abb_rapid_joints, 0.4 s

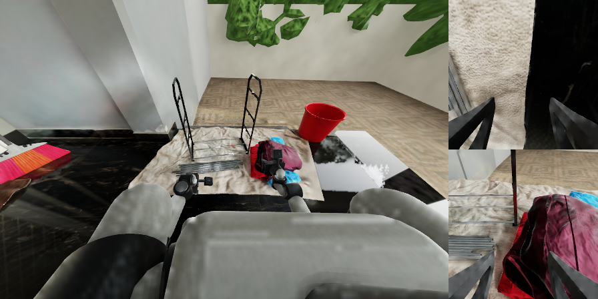R joints 29 18 -2 -125 5 21 -4, 528 -181 209, 93 13 -33, 14 -99 1, 56. L joints 28 30 -4 -128 -75 19 -80, 407 234 98, 18 3 -98, -98 -10 -18, 58. Torso joints 41. Base. Camera 62 61 759, 70 1 -71, 2 -100 1
T_ROB_R: MoveAbsJ [29.0,17.7,-2.0,-125.0,4.8,20.9,-3.7], vmax, fine, tool0;
T_ROB_R: g_MoveTo 56.3;
T_ROB_L: MoveAbsJ [27.9,30.4,-3.8,-128.3,-75.2,18.6,-79.7], vmax, fine, tool0;
T_ROB_L: g_MoveTo 57.7;
Set_torso [41.3];
Set_base [0.0,0.0,0.0];

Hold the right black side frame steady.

T_ROB_R: g_MoveTo 56.4;
T_ROB_L: g_MoveTo 57.2;
Set_base [20.3,-1.4,0.4];
